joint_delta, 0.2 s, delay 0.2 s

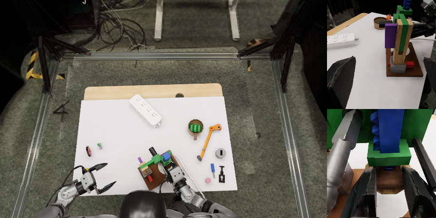R joints -11 -39 64 2 34 -23 -23, 235 -58 112, 82 48 -33, 49 -87 -5, 28. L joints -14 95 -76 4 -71 -64 -39, 190 184 217, 47 -85 -24, -87 -49 0, 78. Camera 65 -42 1196, 38 0 -92, -3 -100 -1

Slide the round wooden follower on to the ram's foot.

R533454499452493481498515 L478574508500631550600501
